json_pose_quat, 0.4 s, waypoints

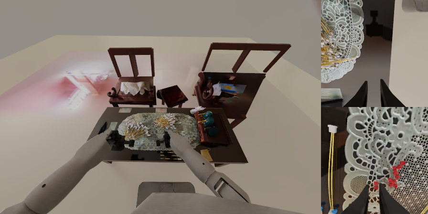R 446 -12 24, 0 -1 -100, 98 17 0, 14. L 377 337 174, -1 0 -100, -100 2 1, 17. Base. Camera 158 59 914, 63 0 -78, 1 -100 0
{"right": {"position": [0.446, -0.012, 0.024], "rotation": [0.003, 0.642, 0.766, -0.004], "gripper": 0.014}, "left": {"position": [0.377, 0.337, 0.174], "rotation": [0.002, 0.699, -0.715, -0.003], "gripper": 0.017}, "base": [0.000, 0.000, 0.000]}

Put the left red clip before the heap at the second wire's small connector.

{"right": {"position": [0.447, -0.009, 0.013], "rotation": [0.003, 0.643, 0.765, -0.005]}, "left": {"gripper": 0.018}}
